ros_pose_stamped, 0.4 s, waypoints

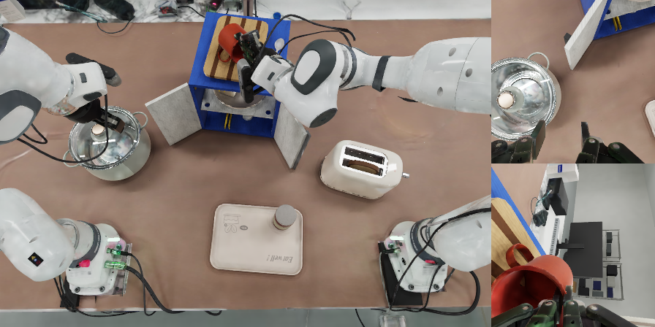R 516 36 404, 83 53 -17, 14 9 99, 4. L 264 363 372, 16 -7 -98, -41 -91 0, 40. Camera -89 23 1036, 35 0 -94, -1 -100 0
right_pose: {position: {x: 0.5159, y: 0.0358, z: 0.4041}, orientation: {x: 0.368, y: 0.671, z: 0.566, w: 0.308}}
right_gripper: {position: 0.0040}
left_pose: {position: {x: 0.2643, y: 0.3629, z: 0.3724}, orientation: {x: 0.974, y: -0.208, z: 0.087, w: 0.017}}
left_gripper: {position: 0.0405}

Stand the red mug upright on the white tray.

right_pose: {position: {x: 0.5159, y: 0.0378, z: 0.4501}, orientation: {x: 0.366, y: 0.671, z: 0.566, w: 0.310}}
right_gripper: {position: 0.0003}
left_pose: {position: {x: 0.2651, y: 0.3619, z: 0.3720}, orientation: {x: 0.974, y: -0.208, z: 0.086, w: 0.019}}
left_gripper: {position: 0.0398}
